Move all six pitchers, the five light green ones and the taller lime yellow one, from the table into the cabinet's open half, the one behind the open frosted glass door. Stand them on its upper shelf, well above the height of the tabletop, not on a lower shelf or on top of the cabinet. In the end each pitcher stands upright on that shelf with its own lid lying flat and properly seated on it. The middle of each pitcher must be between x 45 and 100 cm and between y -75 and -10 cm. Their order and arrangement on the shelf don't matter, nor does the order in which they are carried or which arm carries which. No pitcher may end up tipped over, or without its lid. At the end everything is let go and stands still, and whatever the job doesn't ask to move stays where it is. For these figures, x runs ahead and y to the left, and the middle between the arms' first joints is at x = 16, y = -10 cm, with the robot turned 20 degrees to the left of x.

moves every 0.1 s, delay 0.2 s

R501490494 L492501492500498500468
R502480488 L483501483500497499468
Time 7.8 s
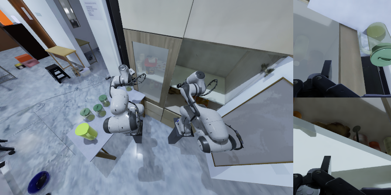C551 R597669423500587550400500501089e616660281 L450674451502588547400499505089e460628301

R504465476 L467502466499494499471
R508453465501501499500 L454502450499492500481
R513448455502502499500 L443502436500490500490
R517447450502503498500e508521495 L439503427501488501500
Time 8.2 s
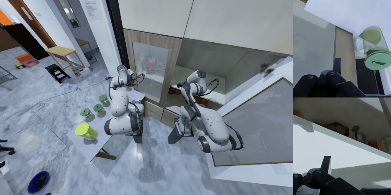C551 R597663419499587549400499500089e617661281 L442675445500589545400501499058e464633298

R520451446503504499500e510523495 L439504422501487501500
R521454445503505499500 L441505421501487501500
R521458443503505499500 L444506421501487501500
R521460442503505499500 L445506421501487501500
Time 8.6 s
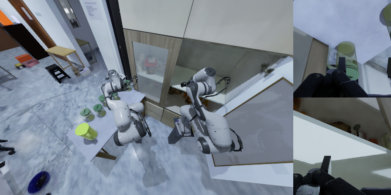C551 R600651408501586551400500502089e617665280 L425676426494590544401501486057e475645291

R522462441503505499500 L448506420502487501500
R523464440503505499500e513513499 L450506419502487501500e554531512
R523465439503506499500e514511499 L452504417502487501500e553522518
R523467439503506499500 L453503414501487501500
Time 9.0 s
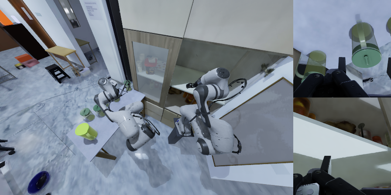C551 R605639392503585553400500506089e618671279 L407678403487589543404500471057e491659290

R524468439503505500500 L455503411501487501500
R525469439503505500500 L457503410502487501500e534498523
R525470439503506500500 L461503410503487501500e528493523
R525471438503506499500 L462504408503487501500
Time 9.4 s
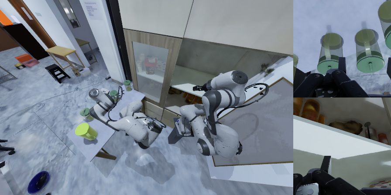C551 R611630375506583556401500511089e620674279 L393679377478588543410500456057e506664296

R525472438503506499500e509495501 L463507406503486501500
R525472438503506499500e509492502 L462509406503486502500e510479516
R526473438503506499500 L462512406504485503500e506477513
R526473438502505499500 L462514405504485503500
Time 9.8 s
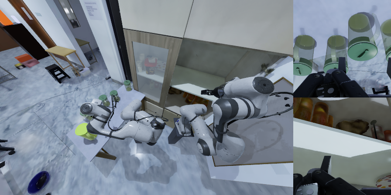C551 R618622355510580559401500517089e621675279 L382680347468584545419500441057e515666303

R526473438502505499500 L465518409503484504500
R525472439502505499500 L467519413504484504500
R524472443501505498500 L471519426503486504500e495485500
R523473447500504498500 L475518436503488504500e494486500
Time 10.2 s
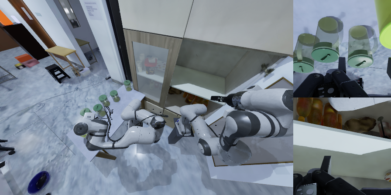C551 R624617339513578562402499522089e622674279 L374684324458579544428501430057e517665305

R519477457499503498500e504470506 L480515450501490503500
R515480466499503498500e504472506 L484514459500492502500
R510484479 L489510473498495501500
R507488487 L493507482497497500500
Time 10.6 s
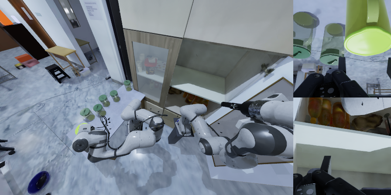C551 R630611323516576563404498527089e623669280 L367689306447573543438502421057e517665305

R505492493497500498500 L495504488497499500500
R504494495497500498500 L496504490497499499500
R504495496498500498500 L496504491497499499500
R504496496 L496504491497499499500
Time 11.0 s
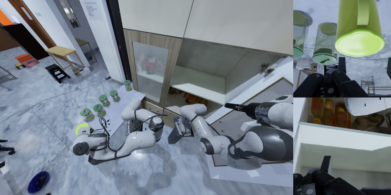C551 R631609321516576563404498527089e623667280 L367689304446573543440502420057e516664305

R503496496 L496504492
R502497497 L497503494
R501498499 L498502497
hold
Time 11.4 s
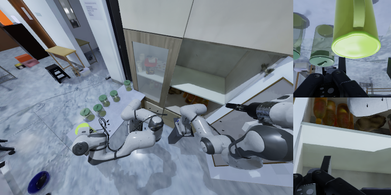C551 R632608320517576562404500527089e623665281 L366690302446574540440500420057e516662305

hold
L499499501
L499499502
L499499502
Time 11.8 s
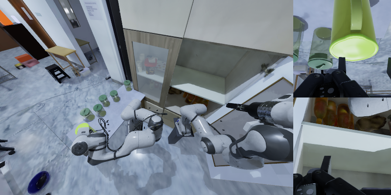C551 R632608320518577562404500527089e624664281 L365691301447575540440500420057e515661305

L499498502
L499498501
L500498501
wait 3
L497507504
L494515506502500502500
L488529510502500503500
L483539516503500504500
L481546520503500504500
L480547523503500504500e492506491
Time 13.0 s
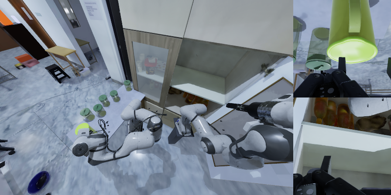C551 R632608320518577562404500527089e624664281 L363697302445574540441500419057e514663303

L481544522502500504500e490503490
L482542520501499503500
L485538516
L487534514
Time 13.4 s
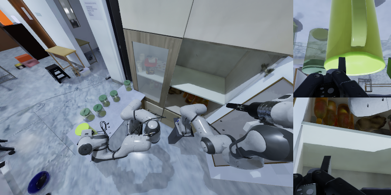C551 R632608320518576562404500527089e624664281 L356710307443570543441501419057e511665300

L489528511
L491524509
L495519506
L497515503498498498500
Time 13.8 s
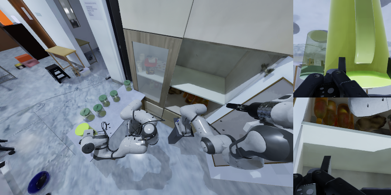C551 R632608320518576562404500527089e624664281 L351719311441568544440500420057e507667296

L500509501499498498500
L502506499499497498500
L502504498499497498500
L502503498498498498500
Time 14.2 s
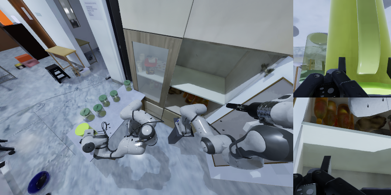C551 R632608320518577562404500527089e624665281 L350723313441568544440500420057e505667294

L503503499498498498460
L503503499498498498460
L502502499499498498460
L502502500499498498460
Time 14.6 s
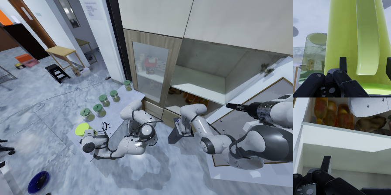C551 R632608320518577562404500527089e624665281 L350723312441568543440500420045e504666294

L502501501500499499465
L502500502500499499474
L502500501500500500475
L502500501500500500475
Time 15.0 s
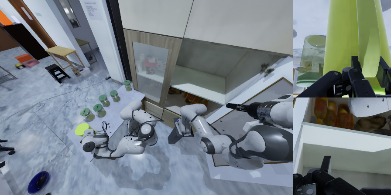C551 R632608320518577562404500527089e624665281 L350724312441569542442500419026e504665295

L502500500
L502500500
L502500500
hold
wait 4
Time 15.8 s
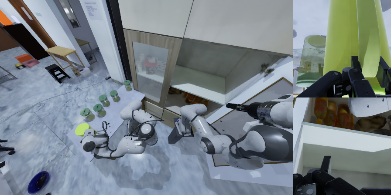C551 R632608320518577562404500527089e624665281 L350724312441569542442500419026e505664295

L501488502
L503476503500502500490
L508454510500505500490
L513434517501507500490
L521420529503511501490
L529413538504514502490
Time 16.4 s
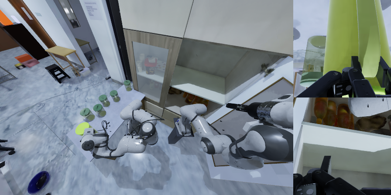C551 R632608320518576562404500527089e624665281 L352719313444571542440499420026e506663297

L537413545505518503490
L542414549505520505490e520514511
L546416551506522506490e518514510
L550419552506524506490
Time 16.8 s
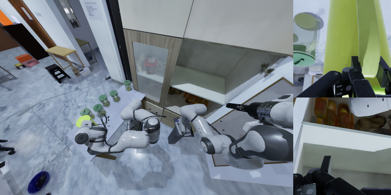C551 R632608320518576562404500527089e623665281 L362695325454574548429501430026e512660302

L554422553505524505490
L556422552506525506490e508510504
L556424548506524506490e507507504
L555427543506523506490
